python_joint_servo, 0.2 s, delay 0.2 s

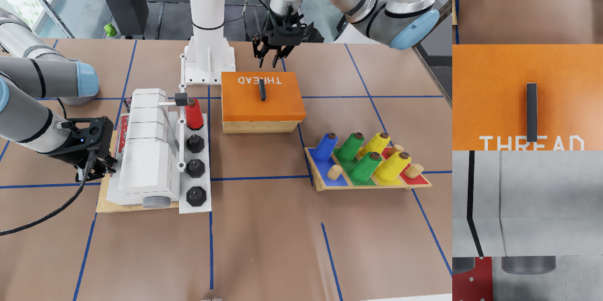R joints 58 -55 92 -90 132 -44, 605 -276 204, 0 15 -99, 100 2 0, 28. L joints -24 -114 -138 -62 -107 -73, 263 204 246, 0 0 -100, -1 -100 0, 45. Camera 801 6 705, -41 7 -91, 6 100 5
right.servo_j([1.005, -0.968, 1.612, -1.573, 2.303, -0.766])
right.gripper.move(0.028)
left.servo_j([-0.417, -1.988, -2.410, -1.076, -1.861, -1.275])
left.gripper.move(0.045)

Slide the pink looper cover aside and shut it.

right.servo_j([1.004, -0.989, 1.684, -1.630, 2.302, -0.771])
